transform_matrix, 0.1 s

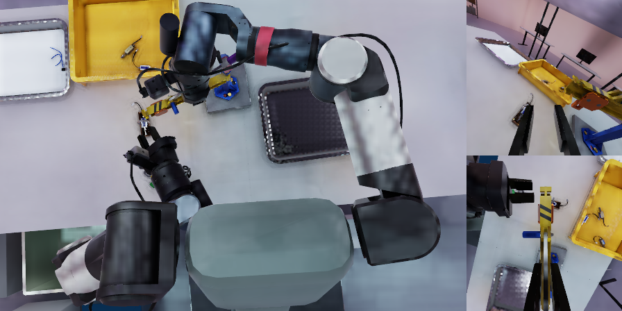R 341 144 258, -7 20 -98, 93 36 1, 9. L 253 271 164, 89 41 -21, 46 -78 43, 28. Camera 64 52 1138, 11 -1 -99, -8 -100 0
right matrix: -0.351 0.934 -0.070 0.341 0.912 0.357 0.200 0.144 0.212 0.007 -0.977 0.258; gripper: 0.009
left matrix: -0.016 0.462 0.887 0.253 0.475 -0.777 0.414 0.271 0.880 0.428 -0.207 0.164; gripper: 0.028

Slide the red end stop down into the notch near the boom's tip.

right matrix: -0.350 0.934 -0.070 0.341 0.912 0.357 0.200 0.143 0.212 0.007 -0.977 0.258
left matrix: -0.050 0.551 0.833 0.235 0.737 -0.543 0.403 0.323 0.674 0.634 -0.379 0.155; gripper: 0.027
